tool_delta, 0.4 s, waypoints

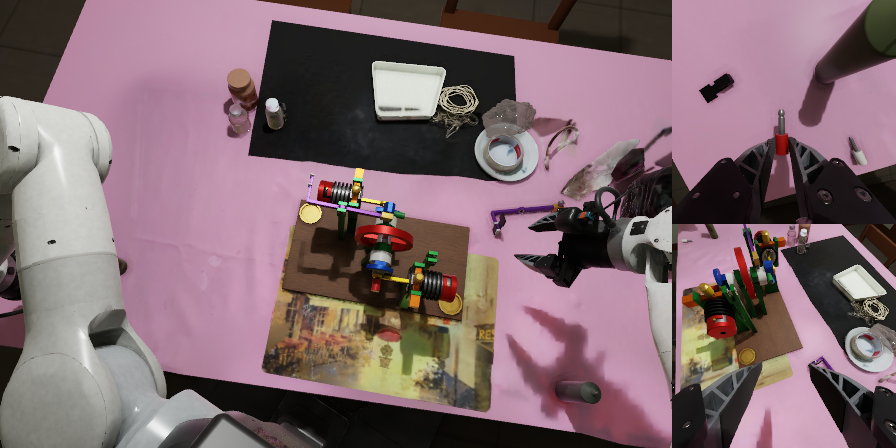R 338 754 223, -48 84 27, 48 -1 88, 56. L -573 897 177, 0 100 6, 88 3 -48, 14. Camera 960, 0 95 33, 100 0 0

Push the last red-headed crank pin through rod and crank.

R500500500500500500499 L552493468504497526486
